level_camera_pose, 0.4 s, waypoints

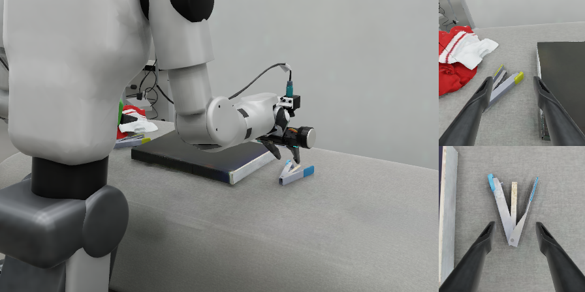R 144 371 1102, 37 77 53, 82 0 -57, 41. L -222 338 1299, 46 25 85, 87 8 -49, 41. Camera 424, 0 30 95, 100 0 0
R536593526537577553582500443041 L445584575546525585587508451041

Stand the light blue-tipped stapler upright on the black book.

R536602525536577552582500443041 L449583572559518579574526438041
